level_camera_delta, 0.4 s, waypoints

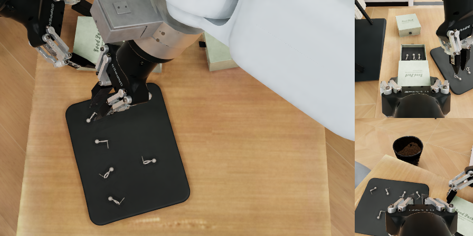R -143 650 205, -52 82 -23, -41 -1 91, 19. L -152 669 320, 57 82 -4, -7 0 -100, 78. Camera 1160, -4 96 28, 100 4 0

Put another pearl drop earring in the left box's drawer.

R485523493500500500501 L500500500500500500493
